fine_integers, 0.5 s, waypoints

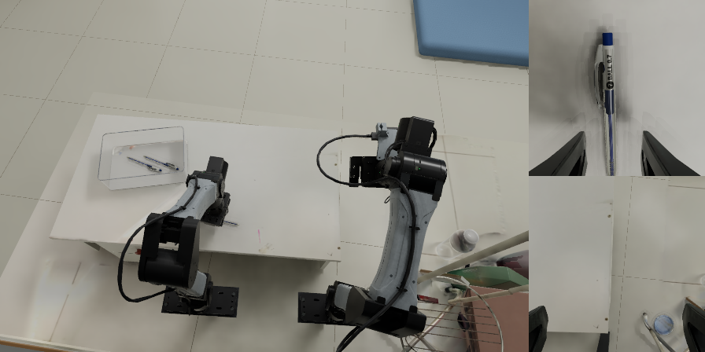R 278 -229 577, 48 1 -88, 4 -100 1, 98. L 242 171 300, 2 1 -100, 98 -18 2, 41. Camera -104 16 1258, 46 2 -89, 6 -100 1
27820,-22915,57714,-30436,-587,-7721,9820,24227,17108,29986,24106,20038,272,4122

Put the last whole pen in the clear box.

27820,-22915,57714,-30421,-590,-7715,9820,23785,16507,28950,24141,20025,91,4114
